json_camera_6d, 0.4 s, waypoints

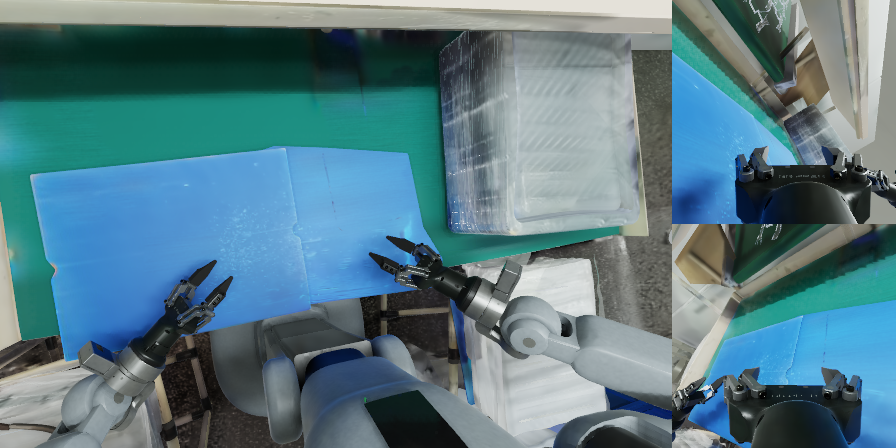R 88 42 727, -83 -46 31, 49 -34 80, 83. L -214 87 685, 63 -75 21, 63 33 -71, 72. Camera 824, 27 0 -96
{"right": {"position": [0.088, 0.042, 0.727], "rotation": [0.258, -0.821, -0.509, 0.491, -0.343, 0.801], "gripper": 0.083}, "left": {"position": [-0.214, 0.087, 0.685], "rotation": [-0.462, -0.576, -0.675, 0.626, 0.328, -0.708], "gripper": 0.072}}

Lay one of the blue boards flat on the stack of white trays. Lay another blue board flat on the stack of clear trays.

{"right": {"position": [0.118, 0.127, 0.779], "rotation": [0.505, -0.859, -0.082, 0.306, 0.089, 0.948], "gripper": 0.050}, "left": {"position": [-0.235, 0.184, 0.679], "rotation": [-0.854, -0.237, -0.463, 0.458, 0.079, -0.886], "gripper": 0.051}}
